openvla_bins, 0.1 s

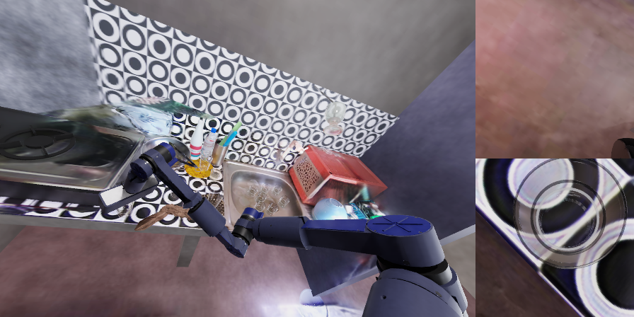R -399 153 575, -59 45 66, 60 -30 74, 71. L -732 683 311, -54 42 73, 74 -17 65, 82. Base. Head -41 44. Camera 686, 32 -75 -58

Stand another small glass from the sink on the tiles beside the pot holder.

148 121 129 128 132 131 222 128 128 128 128 128 128 255 128 128 128 128 128
